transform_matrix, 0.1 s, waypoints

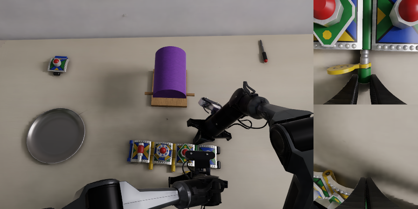R 278 -112 17, -25 51 -82, -13 -86 -49, 0. L 150 -100 18, 26 2 -96, -6 -100 -4, 14. Camera 10 -1 872, 43 3 -90, 1 -100 -3
right matrix: 0.959 -0.131 -0.253 0.278 0.017 -0.861 0.509 -0.112 -0.284 -0.492 -0.823 0.017; gripper: 0.000
left matrix: 0.963 -0.058 0.263 0.150 -0.065 -0.998 0.019 -0.100 0.261 -0.036 -0.965 0.018; gripper: 0.014

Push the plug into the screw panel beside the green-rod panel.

right matrix: 0.960 -0.124 -0.251 0.278 0.021 -0.862 0.507 -0.112 -0.279 -0.492 -0.825 0.016
left matrix: 0.961 -0.067 0.269 0.153 -0.072 -0.997 0.009 -0.102 0.268 -0.028 -0.963 0.018; gripper: 0.000
